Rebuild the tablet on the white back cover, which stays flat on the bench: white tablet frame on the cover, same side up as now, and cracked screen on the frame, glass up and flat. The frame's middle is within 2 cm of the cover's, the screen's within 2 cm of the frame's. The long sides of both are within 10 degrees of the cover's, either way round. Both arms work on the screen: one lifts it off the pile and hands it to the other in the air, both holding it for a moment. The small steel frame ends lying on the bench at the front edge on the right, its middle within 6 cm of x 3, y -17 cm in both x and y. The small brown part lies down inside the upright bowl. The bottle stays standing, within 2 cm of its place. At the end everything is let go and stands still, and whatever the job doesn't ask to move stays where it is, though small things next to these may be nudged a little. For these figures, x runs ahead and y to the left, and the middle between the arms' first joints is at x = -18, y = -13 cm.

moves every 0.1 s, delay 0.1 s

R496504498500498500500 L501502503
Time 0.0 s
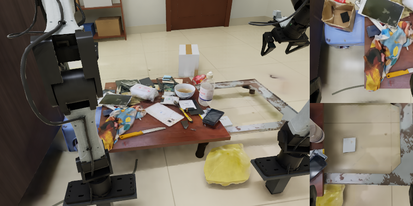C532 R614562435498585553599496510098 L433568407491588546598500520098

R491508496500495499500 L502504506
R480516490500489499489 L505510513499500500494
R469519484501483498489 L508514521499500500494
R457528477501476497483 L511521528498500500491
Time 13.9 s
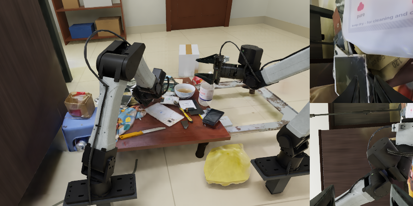C532 R537579437408505540504600495059 L467628462445548568557582489019

L494506507
L493507509502499500500
L492507510
L493507510
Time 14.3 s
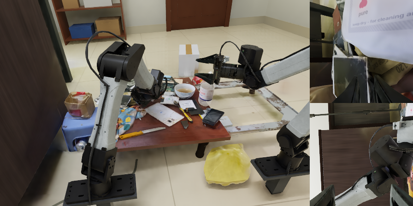C532 R537579437408505540504600495059 L464631465443547568558581492019

L494506510
L495505509
L496504509
L497503508
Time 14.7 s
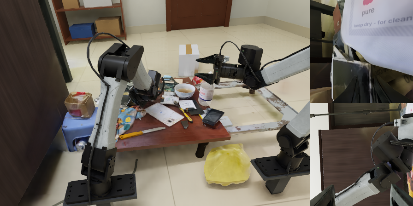C532 R537579437408505540504600495059 L461632467442546567557582493019

L498502507
L499501505
L500501504
L501501503
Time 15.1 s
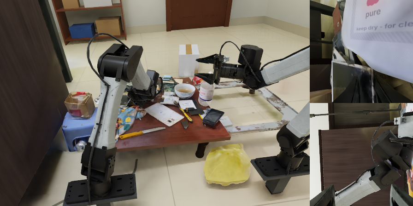C532 R537579437408505540504600495059 L460633468443547567557581492019

L501501503
L501501502
L501501502
hold
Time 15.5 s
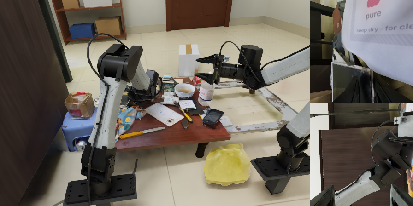C532 R537579437409505540504600495059 L460633469443547568557582492019

hold
L501501500500500500495
L500500500500500500495
L500500500501500500493
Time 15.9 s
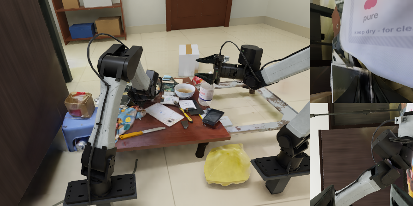C532 R537579437409505540504600495059 L461633469444547568557582491014

L500499500501500500494
L500500499500500500495
L500501498499500500495
L500501498499500500495
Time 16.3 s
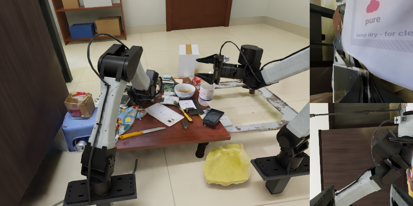C532 R537579437409505540504600495059 L460632470443546569556582492010

L500501498500500499506
L501502499
L501502499
L501502499
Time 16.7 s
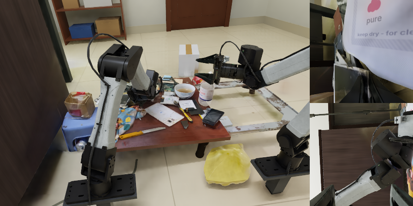C532 R537579437409505540504600495059 L460632469443546568556582492010

L501502499
L500502499
L500501498
L500501498
L500501498
L500501498
L500501499
L500501499
L500501499
L500501499
L500502499
L500502499
L500501499
L500501499
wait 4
L501500500
L501499500500500501500
L501498500
L502496499500500503500
L502495499500500504500
L501492499500500505500
L500490499500499506500
L499488500501499507500
L499486500501499507500
L499484500501499508500
L499482500501499509500
L498480500501499510500
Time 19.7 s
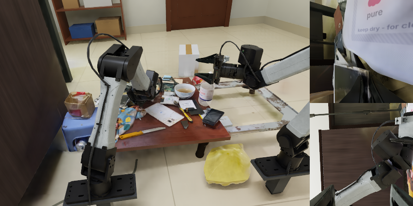C532 R537578437408505540504600495059 L460633469442545568556583492010

L498477501502499510500
L498475501503499511500
L499472502503499511500
L499471502503499511500
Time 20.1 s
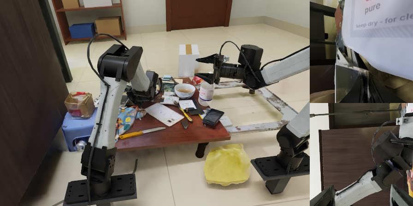C532 R537578437408505540504600495059 L459632468441544568553584491010

L499469502504499511500
L499467503504498511500
L499466503504498511500
L499465503505498510500
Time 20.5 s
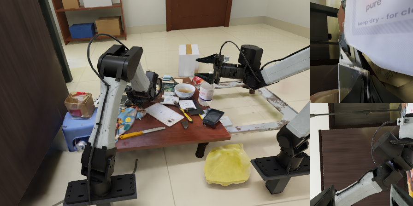C532 R537578437408505540504600495059 L458631468440542568549586490009

L499463504505498510500
L499463503505498511500
L499463503505498511500
L499462502505498512506
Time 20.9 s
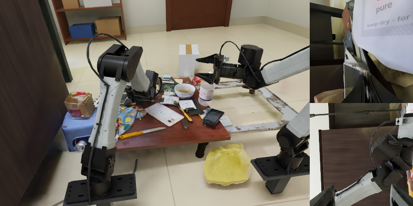C532 R537578437408505540504600495059 L458629468439539569546588492007

L500461502505498513500
L502459501505497514500
L504459500505497515500
L505459500505497515506
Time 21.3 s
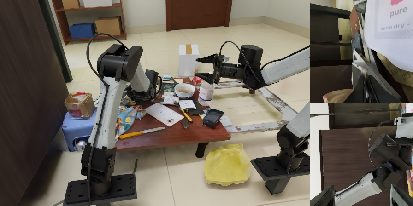C532 R537578437408505540504600495059 L458625469437533570541591494005

L503461499504497514500
L501465498503496513500
L501467498503496511506
L501469498503496509500
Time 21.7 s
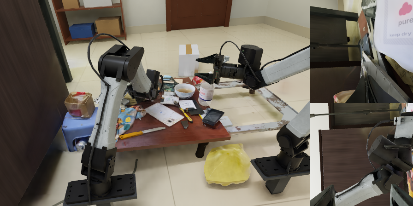C532 R537578437408505540504600495059 L458622469435528571535594495003

L501470498503496508500
L500470498503496507500
L500470498504495507500
L500470498504495507500
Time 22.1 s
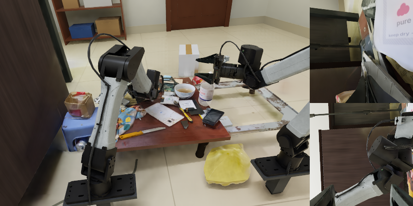C532 R537578437408505540504600495059 L459622469435528571534594494003

L500470498504495507500
L499472499504496506500
L498478500504496504500
L497486501502497503500
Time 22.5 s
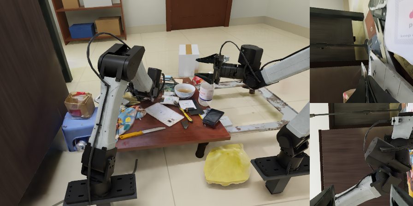C532 R537578437408505540504600495059 L459616469433523570529596497003

L499493502
L501495503
L501497503
L501500502
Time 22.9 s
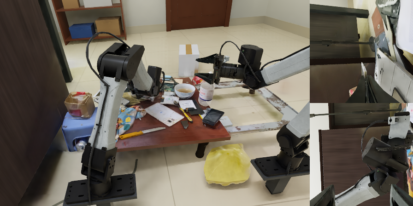C532 R537578437408505540504600495059 L458614469431521569527596498003

hold
hold
hold
hold
hold
L501502500
L501502500
L501502500
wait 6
L501496499502501500490
L501490498503502500498
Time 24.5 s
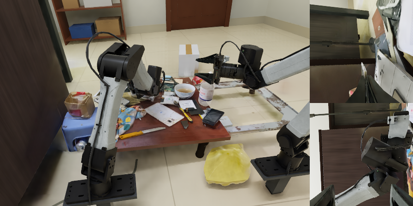C532 R537578437408505540504600495059 L459613469431520570528596500003

L502478494505504501498
L502468490506507502498
L503457486509510497498
L505453485511514492498
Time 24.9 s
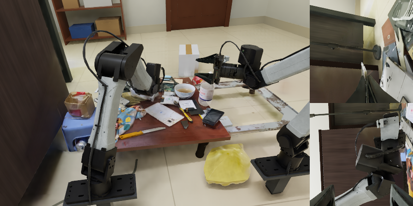C532 R537578437408505540504600495059 L460603469436513576532594511003

L507458485514518481498
L509464487517521470498
L510473488519524459498
L511480489520527451498
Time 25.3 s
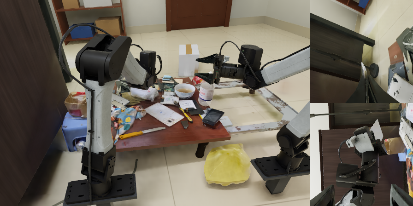C532 R537578437408505540504600495059 L464587465454510588557579520003

L510484488519528447498
L513484488519530444498
L516486488515530443498
L517488487509530442498
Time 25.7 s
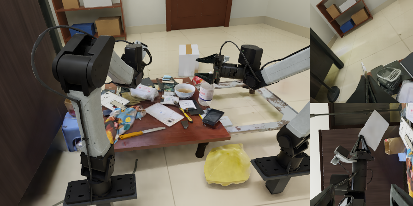C532 R537578437408505540504600495059 L467578462483504598593532515003

R499500500 L518495486499529441498
R498500501 L518499485491528441498
R494500502 L517503484482528441498
R491500504 L517503484477528440498
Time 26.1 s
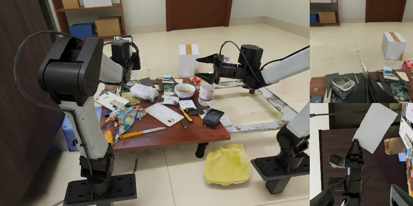C532 R537578437408505540503600496059 L472576458511511599597475492003

R486502506 L518495485477528439498
R482505508 L520485485478528439498
R483506509 L520485482476529440498
R484505509 L520489480474530441498
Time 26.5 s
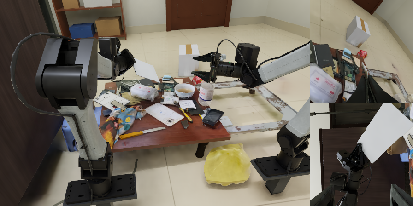C532 R533577438408505539503600496059 L477574453541517589562423486003

R488505507 L519494481474529446498
R490506506 L517502484474527452498
R494505504 L512509487475522463498
R495505503 L507516489477517473498
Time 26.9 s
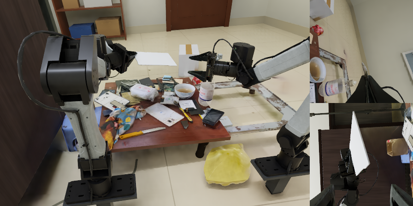C532 R530577440408505540503600496059 L482565448567501574515402489003

R496505502 L503519493482511483498
R496505502 L500521496486506490498
R496505502 L498523498489503495498
R496505502 L496523500491502497498
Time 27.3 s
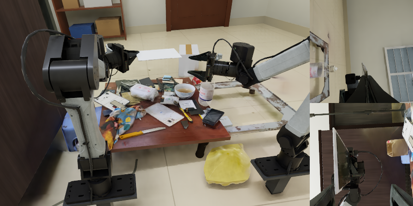C532 R530577440408505540503600496059 L484564446573499568501400497003

R497505502 L495523501492501499498
R498503501 L495523501493500499498
L496518501495500499498
L498511500497500500498
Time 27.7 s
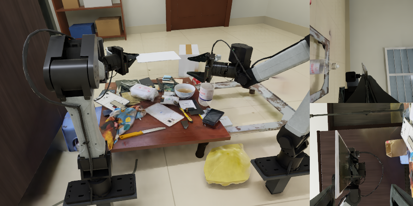C532 R529578440409505540504600495059 L483569446574502567499400503003

L498504500
L499500500
hold
hold
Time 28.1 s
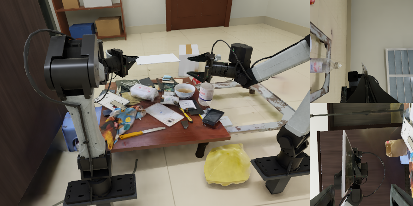C532 R529578440409505540504600495059 L483569446574502567499400504003

hold
hold
hold
hold
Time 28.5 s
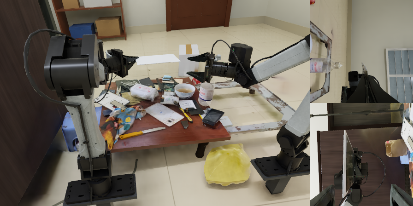C532 R529578440409505540504600495059 L483570446574502567499400504003

hold
R498498501
R495496502
R489491503500500500489
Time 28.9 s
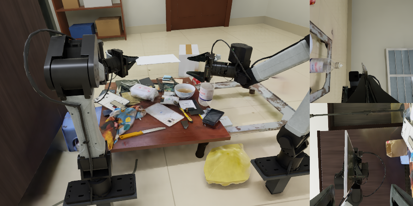C532 R529577441408504540503600496059 L483570446574502567500400504003

R484489505499500500489
R480488507499500499485
R478489509498501499490
R479493510498501499491
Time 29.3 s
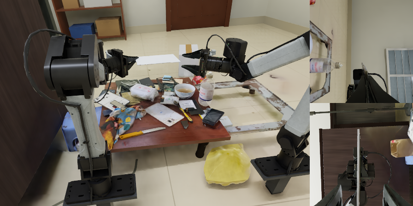C532 R522572442408504539503600497040 L483570446574502567500400504003

R480497510499502499495
R484502509498502499495
R487505508498502499500
R492505507498502499500
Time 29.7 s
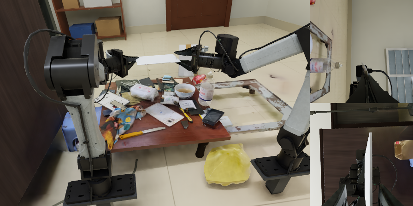C532 R516570444408503539503600497034 L483570446574502567500400504003

R495505505
R498503503
R499503502
R500503502
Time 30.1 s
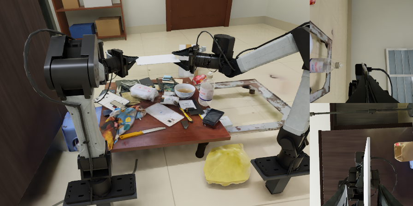C532 R514571446408504540503600497034 L483570446574502567500400504003

R500504501
R500504501498500499466
R500504501498500499466
R500502501499500499490
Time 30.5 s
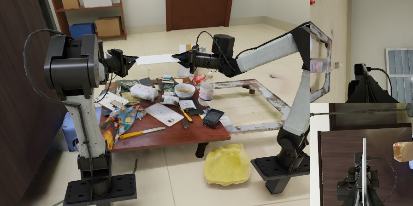C532 R514572446408505540504600495003 L482569446574502567499400504003

hold
R500498500
hold
hold
hold
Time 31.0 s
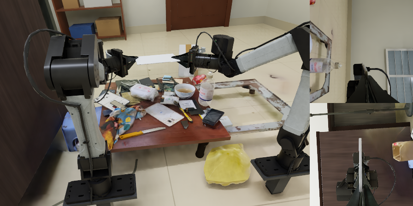C532 R514572446408506540504600495003 L482569446574502567499400505003

hold
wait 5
L501500500501500500538
L500500500501500500538
L500501500499500499522
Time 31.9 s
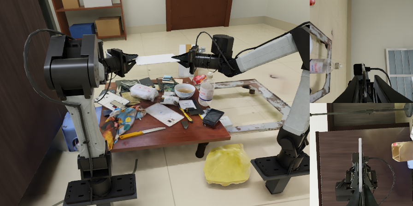C532 R514572446409506540505600496003 L482569446574502567501400502039

R501498499 L500502500
L500502500
L500502500
L497502497
L495502495
L489503490498500501500
